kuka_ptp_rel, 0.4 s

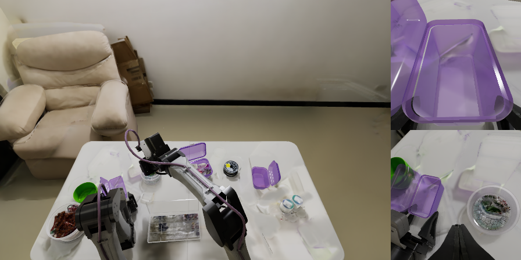R joints 39 121 108 -36 -15 6, 410 193 197, 34 61 -72, 69 -68 -25, 0. L joints 15 119 15 82 -10 -4, 346 323 23, 83 40 -39, 44 -90 0, 65. Camera -55 -18 911, 68 0 -73, 0 -100 0

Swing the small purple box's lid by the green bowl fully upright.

R: PTP_REL {A1 -0.02, A2 -0.06, A3 0.05, A4 -0.13, A5 -0.01, A6 0.00}
L: GRIP(64.3)
